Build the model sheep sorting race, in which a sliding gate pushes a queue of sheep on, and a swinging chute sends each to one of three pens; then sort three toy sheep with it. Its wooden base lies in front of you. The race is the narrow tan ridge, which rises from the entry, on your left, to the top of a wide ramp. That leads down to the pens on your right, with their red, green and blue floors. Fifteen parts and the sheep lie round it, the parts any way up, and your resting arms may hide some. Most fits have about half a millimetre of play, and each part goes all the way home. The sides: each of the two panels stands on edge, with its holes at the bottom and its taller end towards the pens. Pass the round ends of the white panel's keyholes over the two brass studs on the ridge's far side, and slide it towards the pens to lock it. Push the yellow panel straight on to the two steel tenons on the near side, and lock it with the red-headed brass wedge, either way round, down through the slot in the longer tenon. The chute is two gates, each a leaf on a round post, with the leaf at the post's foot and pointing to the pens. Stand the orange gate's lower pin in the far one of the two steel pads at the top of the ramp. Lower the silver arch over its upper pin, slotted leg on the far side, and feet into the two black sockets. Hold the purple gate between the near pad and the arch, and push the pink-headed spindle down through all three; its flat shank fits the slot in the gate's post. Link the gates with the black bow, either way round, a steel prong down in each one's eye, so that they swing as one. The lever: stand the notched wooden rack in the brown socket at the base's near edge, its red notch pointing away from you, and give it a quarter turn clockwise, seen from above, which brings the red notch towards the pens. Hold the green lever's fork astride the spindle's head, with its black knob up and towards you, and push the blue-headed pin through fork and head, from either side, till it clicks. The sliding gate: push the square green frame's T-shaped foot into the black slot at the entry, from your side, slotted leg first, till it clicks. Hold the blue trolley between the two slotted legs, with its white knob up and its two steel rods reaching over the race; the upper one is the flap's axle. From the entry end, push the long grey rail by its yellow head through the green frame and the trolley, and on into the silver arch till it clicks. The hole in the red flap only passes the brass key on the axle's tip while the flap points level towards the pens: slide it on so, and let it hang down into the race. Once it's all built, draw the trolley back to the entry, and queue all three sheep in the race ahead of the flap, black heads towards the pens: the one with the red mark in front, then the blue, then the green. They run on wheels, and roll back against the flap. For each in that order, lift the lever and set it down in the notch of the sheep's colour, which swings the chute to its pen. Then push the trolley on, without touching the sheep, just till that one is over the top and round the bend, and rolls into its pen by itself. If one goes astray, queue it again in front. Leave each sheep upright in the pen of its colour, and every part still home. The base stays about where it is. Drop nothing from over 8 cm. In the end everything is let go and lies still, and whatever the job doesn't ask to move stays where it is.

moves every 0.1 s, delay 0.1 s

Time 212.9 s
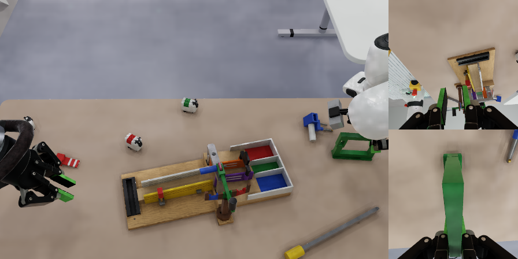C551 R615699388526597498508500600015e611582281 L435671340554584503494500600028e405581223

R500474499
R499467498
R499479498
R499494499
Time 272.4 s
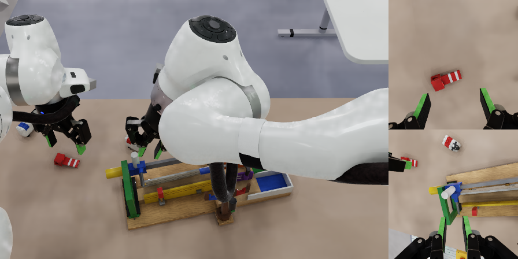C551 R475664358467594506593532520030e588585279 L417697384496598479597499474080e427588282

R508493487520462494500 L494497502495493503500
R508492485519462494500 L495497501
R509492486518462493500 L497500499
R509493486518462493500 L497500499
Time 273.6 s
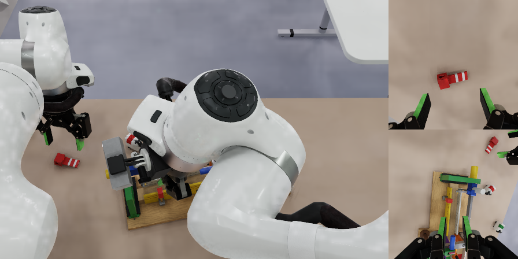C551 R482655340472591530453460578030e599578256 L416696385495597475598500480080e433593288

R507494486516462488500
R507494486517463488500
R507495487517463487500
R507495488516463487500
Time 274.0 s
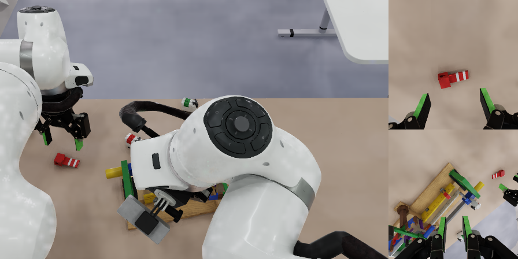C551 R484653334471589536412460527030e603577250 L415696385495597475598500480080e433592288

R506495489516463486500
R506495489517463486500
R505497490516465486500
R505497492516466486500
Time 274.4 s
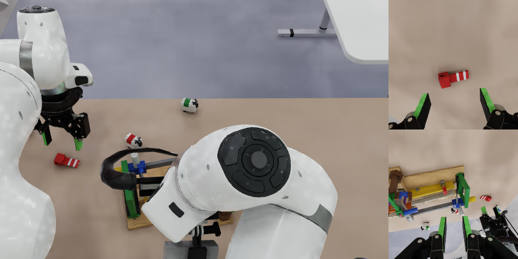C551 R486651329469586541408482467030e608577246 L415696385495597475598500480080e433592288

R503497496513473489500
R503498497509480492500
R502499500504490496500
hold
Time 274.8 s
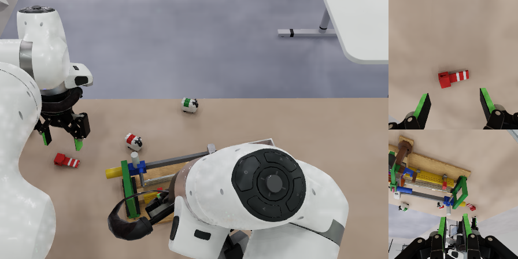C551 R487651328467584543421500438030e610577244 L415696385495597475598500480080e433592288

hold
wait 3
L501500500501492501500
L501500500502483501500
L501500498503471501491
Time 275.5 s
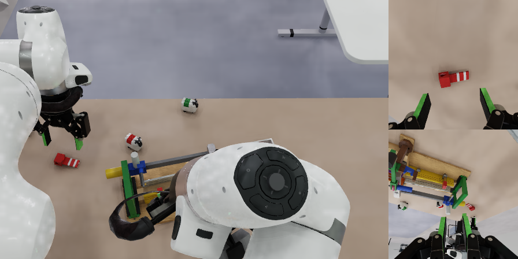C551 R487651328466584543421500439030e610577244 L415696385497597476600502493080e432592287

L501500497504463502491
L502499496505459502480
L503499496505457502487
L502499495505456502478
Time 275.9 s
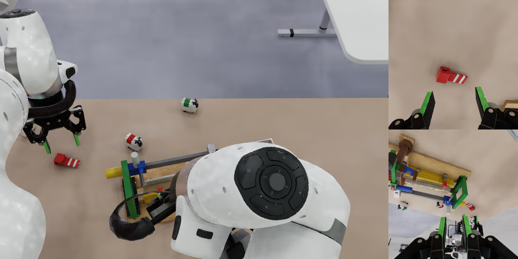C551 R487651328466584543421500439030e610577244 L415696384505598482589504545063e431590284

L502500496505456502488
L503500496505458502485
L501499496505460502495
L501499498503470502500
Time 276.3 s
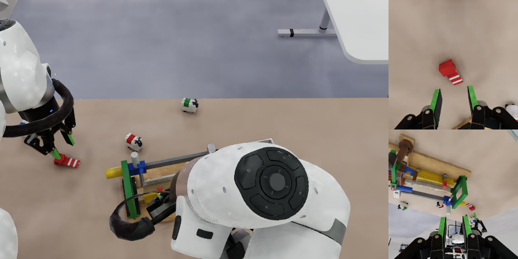C551 R487651328466584543421500439030e610577244 L416696382510599496536500593042e427585276

L501499498502479502500
L499499500501489501500e496497495
Le495498497
hold
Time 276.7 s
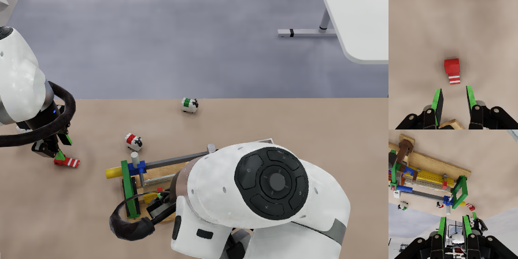C551 R487651328466584543421500439030e610577244 L416696382510600499518499598042e425583273

hold
hold
hold
hold
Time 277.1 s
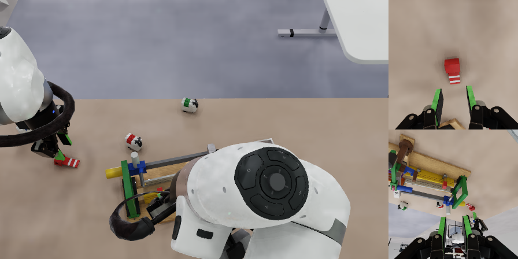C551 R487651328467584543421500439030e610577244 L416695382510600499518499598042e424583273

hold
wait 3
L501505500
L501510500
L501517500
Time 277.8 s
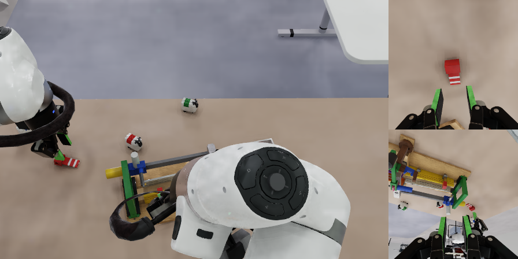C551 R487651328467584543421500439030e611577244 L416697382509600499518500598042e426584274

L501520501500501501500
L502521501
L502520501
L501514501
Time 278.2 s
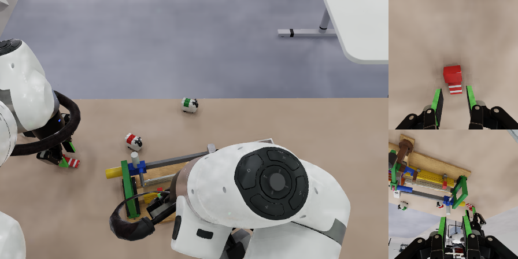C551 R487651328467584543421500439030e611577244 L417704381508600498519500598042e430586277

L500509501
L501505501
L501505501
L500503501501500499460
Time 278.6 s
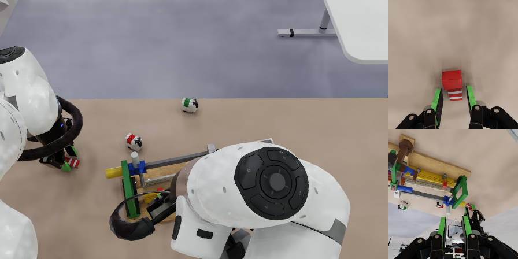C551 R487651328467584543421500439030e611577244 L417708381508600498519500598042e432587278

L500501501501500499460
L500500500500500500461
L501500500500500500472
L501500500500500500479
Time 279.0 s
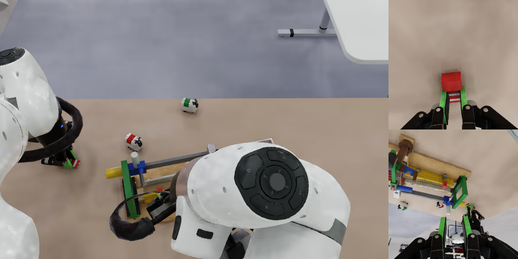C551 R487651328467584543421500439030e611577244 L417708382509600499519500598021e432587278

L500500500500500500479
L500500500500500500479
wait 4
L500492500
L500485500
L501474499
L500469499
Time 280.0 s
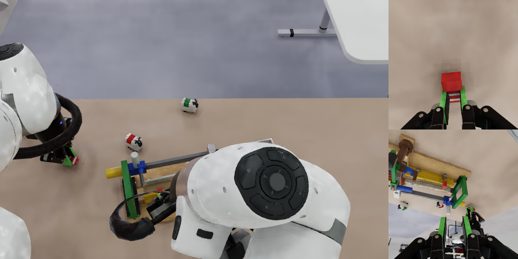C551 R487651328467584543421500439030e611577244 L417704382508600499519499598021e430586277

L500480499
L500494498e490497497
L501503498e496499500
hold
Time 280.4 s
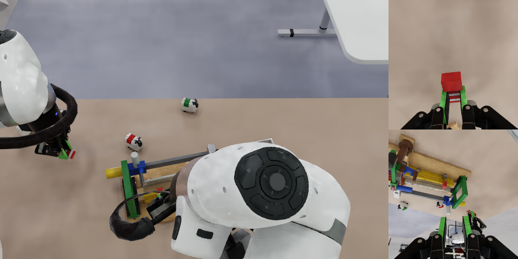C551 R487651328467584543421500439030e611577244 L417698382508600499519500598021e425584274

hold
hold
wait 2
R502501501497507502500 L501489499
R503501502494514505500 L503477498
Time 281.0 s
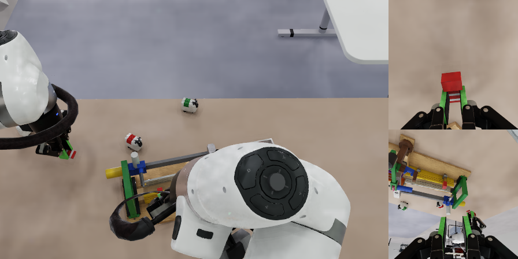C551 R487651328467584542420498440030e610577244 L417697382508600499519500598021e423583273

R510500506491525508500 L506470496500498499490
R507500505494517505500 L508475494500497499490
R510500507493519505500 L515469490500497499490e536501479
R517502511489531510500 L528460484501495499490e568506468
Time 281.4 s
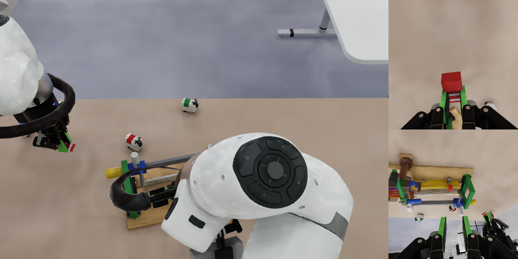C551 R491651330471586541406483470030e610577243 L420686380511599499515499599021e420581266

R526502517487538510500 L539456478502493498490
R528503517488538511500 L545470474501493496490
R528503518488538511500 L542478474501492495490
R530503520489538510500 L547484473501492496490
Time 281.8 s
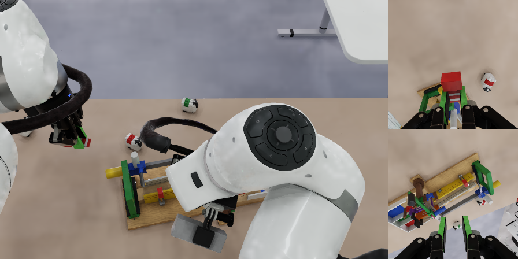C551 R503652338479590538411467530030e610577241 L438671370515599501504498600021e441585251

R531503519489538510500 L551486471502492497490
R531502519490539510500 L551494471502491496490e530519459
R532503520491539509500 L549498472502491496490e525520461
R532503520491540509500 L550506472502492496490
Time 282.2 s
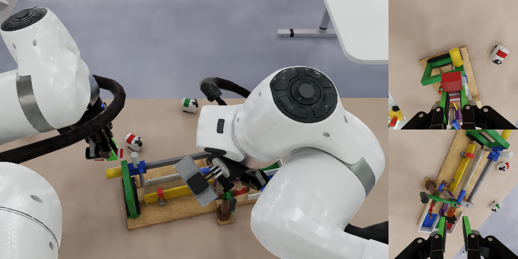C551 R517654346487593533450465579030e609577240 L459668358519598505492496600021e450591236

R532503521491540509500 L551510473502491496490
R532503521492539508500 L544523478502491496490
R532503522492539507500 L538533482502492497490
R531504522492540507500 L522534492502495498490
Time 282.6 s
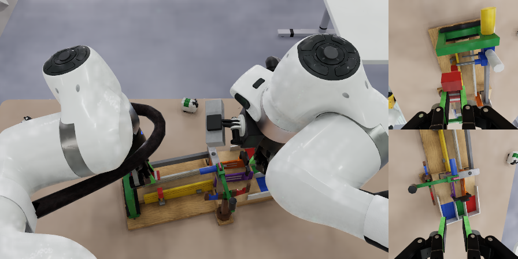C551 R531655355493596527509474596030e607577242 L479677348522597509479496598021e456597225

R532504523492540507500 L507528501
R531503522493540507500 L499517505
R531503521493541506500 L500512504
R531503521493541505500 L502504502
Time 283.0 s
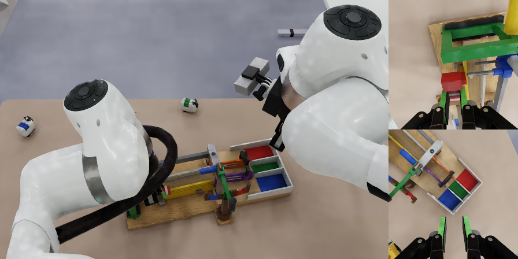C551 R544657363496598520560486579030e605577246 L480686348523597510478495597021e458599224

R530504521493540505500 L501501502
R529503521494540504500 L501499502
R529502520494541504500 L501499502
R527502520494541503500 L501499501
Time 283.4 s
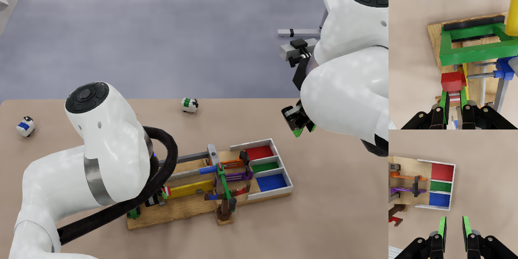C551 R557658371498599512595498530030e604577253 L480687348522597510478495597021e458599224

R526503519494541502500 L501499501
R522503516494539502500
R519501514494538501500
R511500508495529501500
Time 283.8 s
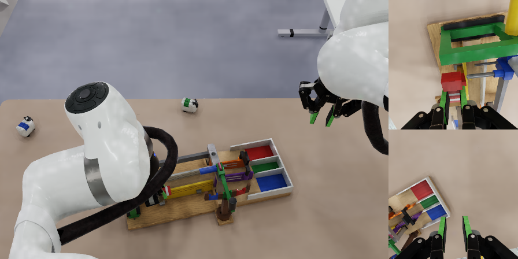C551 R569659378498600502593502462030e605577262 L480687348523597510478495597021e458599224

R504500505497520500500
R500500502499510500500
hold
hold
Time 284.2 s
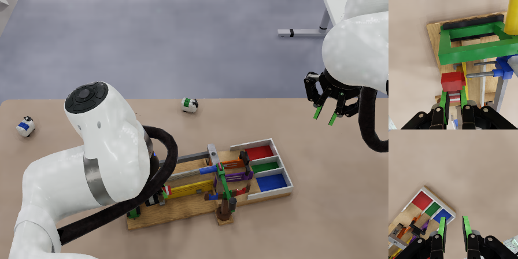C551 R570659379498600500585502447030e605578265 L480687348523597510478495597021e458599224

R501501502
R501501502
hold
hold
hold
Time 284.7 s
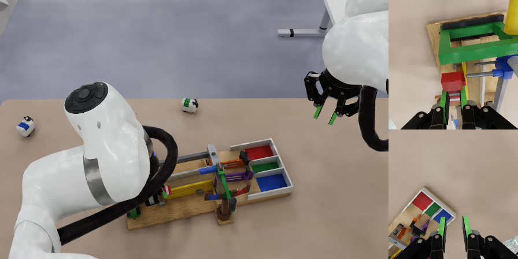C551 R570659380498600500585501447030e606578265 L480687348523597511478495597021e458599224

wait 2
L498500501
L496500503
L496500504501500500490
L497500504
L499501503
L500501504
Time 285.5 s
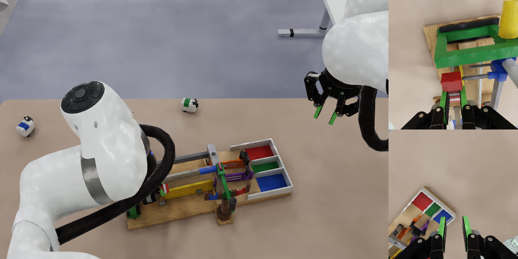C551 R570659380498600500585501447030e605578265 L479687349523597512478494597021e458598225

L500500505
L500500505
L499500505
L499501505
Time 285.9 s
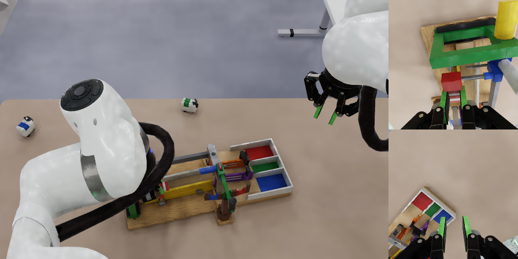C551 R570659380498600500585501447030e605578265 L478686351523597512478494597021e458598226

L500500504
hold
hold
hold
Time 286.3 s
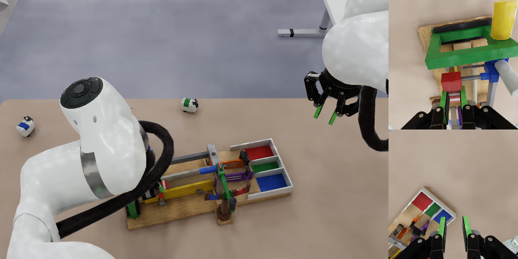C551 R570659380498600500585501447030e605578265 L478686352523597512478494597021e458598227

hold
hold
hold
L499500504
L499500507
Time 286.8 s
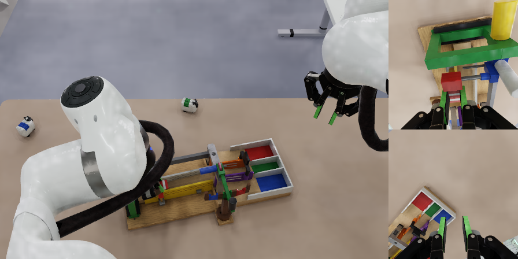C551 R570659380498600500585501447030e605578265 L478686352523597511478494597021e458598228

L498500509
L498500509
L498500508
L498500507
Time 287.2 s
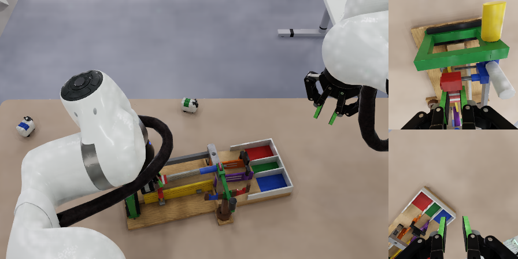C551 R570659380498600500585501447030e605578265 L477686356523597511478494597021e458597231

L499500505
L499500504
L499500504
L499500504
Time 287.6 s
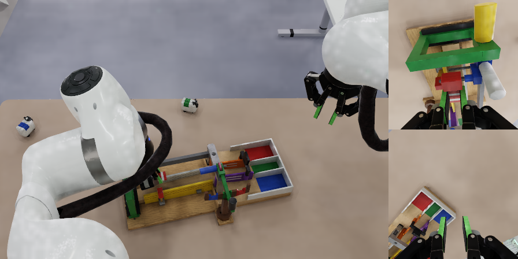C551 R570659380498600500585501447030e605578265 L477686357523597511478494597021e458596233

L499500505
L499500503
hold
hold
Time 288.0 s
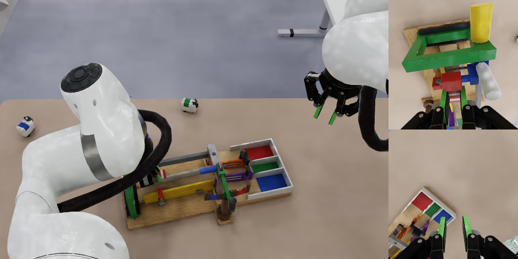C551 R570659380498600500585501447030e605578265 L477686358523597511478494597021e458596234

hold
L499502501499499507490
L499504500498499513490
L499506500496499519490
L498506501495498520490
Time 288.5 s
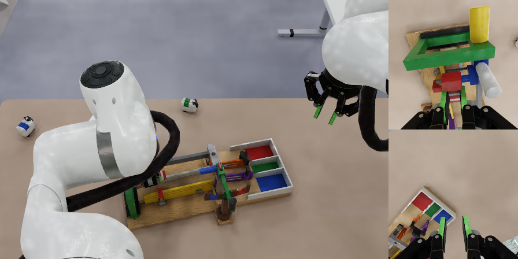C551 R570659380498600500585501447030e605578265 L477687358511599509478493597021e462599235

L497506501495498521490
L497506501495498521490
L496506500495498521490
L496505500495498521490
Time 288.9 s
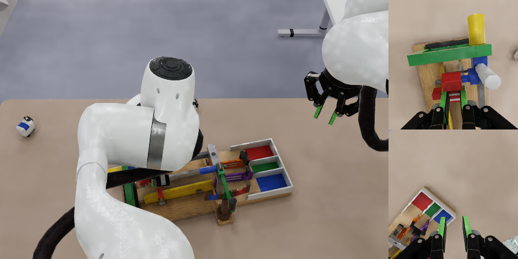C551 R570659380498600500585501447030e605578265 L475690358477597501478494597021e471608240

L496504500496498519490
L496504500496498516490
L497502500498499508490
hold
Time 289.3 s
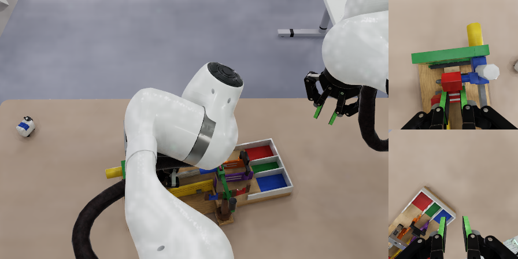C551 R570659380498600500585501447030e605578265 L474691358457590495478494597021e477615245

hold
hold
hold
hold
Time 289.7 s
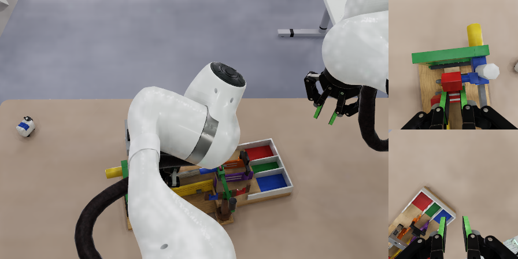C551 R570659380498600500585501447030e605578265 L474691358457590496478494597021e477616245

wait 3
L500500501500500501514
L500499501500500501508
L501498501500500501508
L502498498
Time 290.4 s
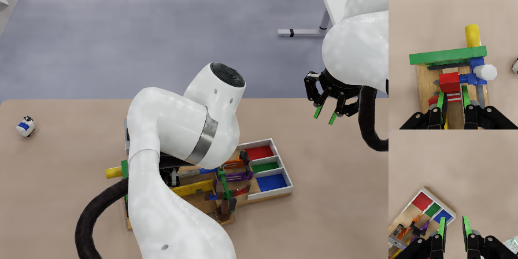C551 R570659380498600500585501447030e605578265 L474691359457590497478493597028e477616245

R496502503502493500500 L506492498
R492504506504486501500 L508487498
R475512517508475503500 L511474500498503496500
R461519527511467505500 L513467502496507492500
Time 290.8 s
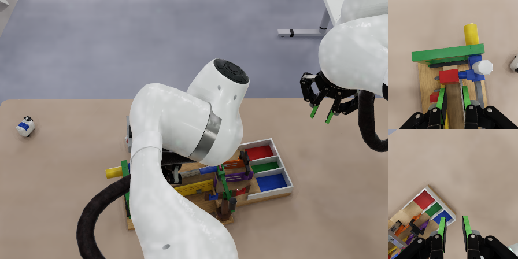C551 R566661383496600506594505467030e605578268 L477687359458591497480494598029e475613247

R449525535511466505506 L504460511492517481500
R449525538511466504506 L494461519489525474500
R448523540511466504509 L484464526488527470500
R448523538510467505500 L483466527488528471500e437455546
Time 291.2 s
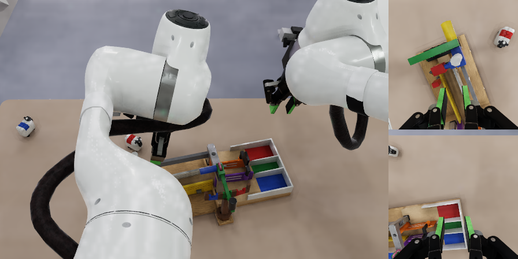C551 R546670396485598516598513514036e604582278 L476673365485599494508507599029e464601253

R449524538510468504506 L486467527489528472500e440470553
R449523539510468504500 L485470525489525474500
R470513523506482502500 L489481517493516484500
R470512524506481503500 L496487513493515485500
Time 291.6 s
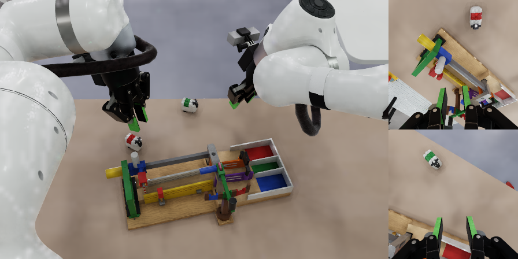C551 R524682412470593520580513559042e602592298 L466660377522595478550509586029e441590274

R482504513505485501500 L504491506496512490500
R464516523505480504500 L489484513493514486500
R481511517504485501500 L494485507496512489500
R469511522506480503500 L497490506495509491500
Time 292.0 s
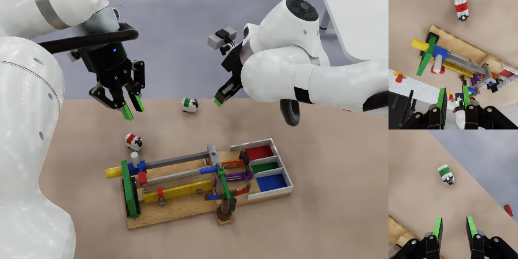C551 R515685418463591519563509577042e601600307 L465657381532589468565504576029e439593285

R465515525510469502500 L501493502496511490500
R467514522508473504500 L501493500496507494500
R484511516505482503500 L497495502
R497497503503491501500 L504494497
